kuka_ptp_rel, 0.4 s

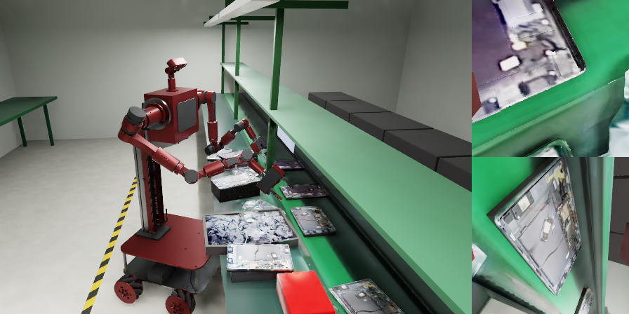R joints 148 -97 -127 -55 -5 63 -49, 718 -99 105, 81 -2 -59, 58 -2 81, 92. L joints -90 -84 110 -134 8 101 -19, 464 431 89, 55 1 -83, 2 -100 0, 92. Camera 1030 -1740 911, -32 88 -34, 94 34 0

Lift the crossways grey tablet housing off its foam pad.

R: PTP_REL {A1 -0.28, A2 -1.15, A3 1.87, A4 3.55, A5 -2.27, A6 -2.95, A7 -0.12}
R: GRIP(91.6)
